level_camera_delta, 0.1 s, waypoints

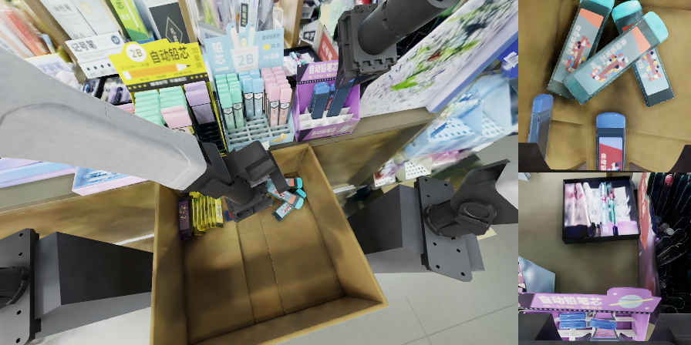R 179 257 351, -12 81 58, 98 0 19, 27. L -46 497 162, 31 94 12, 37 0 -93, 46. Camera 519, 0 88 48, 100 0 0

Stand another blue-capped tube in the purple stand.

R500500500501500500490 L500500498500501501501
